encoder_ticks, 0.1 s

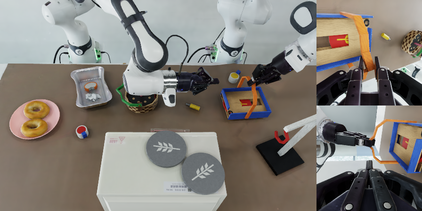R joints 42 23 -3 -107 105 119 -45, 433 211 197, -17 97 -14, 6 -13 -99, 0. L joints -30 -21 34 -139 -23 114 9, 423 365 173, -5 -53 -84, 14 -84 52, 21. Camera 1059 -40 887, -59 4 -80, 2 100 3
2524,2309,2018,825,3239,3399,1536,0,1703,1811,2434,472,1785,3348,2154,21

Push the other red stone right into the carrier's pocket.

2525,2307,2019,825,3238,3402,1544,0,1701,1840,2445,467,1780,3375,2182,0
